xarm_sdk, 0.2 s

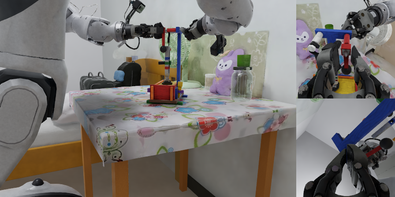R 493 -31 272, 0 99 -14, -72 -9 -69, 0. L 413 15 284, 79 -62 2, -62 -79 6, 17. Camera -22 -813 207, 41 89 -20, 91 -42 0
right.set_servo_cartesian([493.1, -31.1, 271.9, -101.4, 45.1, -8.3])
right.set_gripper_position(0)
left.set_servo_cartesian([413.4, 14.9, 283.9, 71.1, -86.4, 70.7])
left.set_gripper_position(120)

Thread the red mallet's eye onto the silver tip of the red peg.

right.set_servo_cartesian([493.1, -31.1, 271.9, -101.5, 45.2, -8.4])
left.set_servo_cartesian([417.8, 11.2, 284.1, 69.9, -86.4, 72.0])
left.set_gripper_position(17)
